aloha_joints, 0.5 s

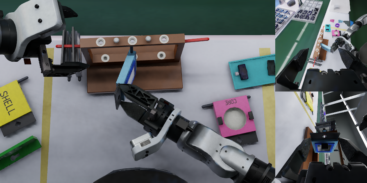R joints -21 -41 49 -21 -44 -1 0, 247 37 86, 53 84 -11, 23 -2 97, 72. L joints -97 80 -58 3 -61 46 -68, 302 101 251, 19 -74 -64, -97 -25 1, 82. Camera 87 5 847, 22 1 -98, 0 -100 -1
[-1.686, 1.394, -1.005, 0.047, -1.057, 0.801, -1.193, 0.99, -0.365, -0.712, 0.863, -0.369, -0.766, -0.009, -0.001, 0.87]

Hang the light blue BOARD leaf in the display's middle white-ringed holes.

[-1.686, 1.394, -1.005, 0.047, -1.057, 0.801, -1.193, 1.00, -0.386, -0.733, 0.828, -0.417, -0.730, 0.010, 0.055, 0.37]
